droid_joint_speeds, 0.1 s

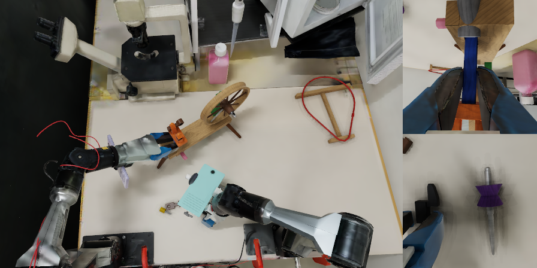R joints 62 79 -43 9 46 141, 87 -38 19, 1 25 -97, 80 -59 -14, 30. L joints 0 77 -48 -53 54 47, 310 52 157, 31 -71 -64, 90 43 -5, 15. Camera 46 -24 984, 32 -1 -95, -7 -100 -1

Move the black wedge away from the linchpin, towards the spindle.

[0.15, -0.07, -0.32, -0.07, 0.29, -0.57, 0.78, 0.00, 0.00, 0.00, 0.00, 0.00, 0.00, 1.00]
